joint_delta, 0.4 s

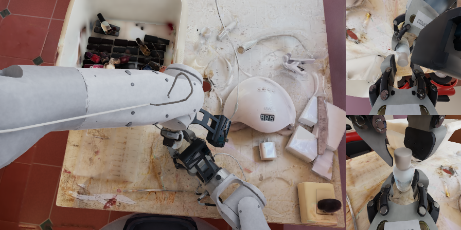R joints -112 -81 75 -111 -90 -30 7, 377 9 50, 68 73 -11, 73 -68 0, 46. L joints -30 -90 44 -92 -10 -31 -41, 373 7 107, 0 0 -100, -97 24 0, 37. Camera 169 -5 853, 32 3 -95, 8 -100 0

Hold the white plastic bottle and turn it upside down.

R500500500500500500500455 L498499503501424559471503
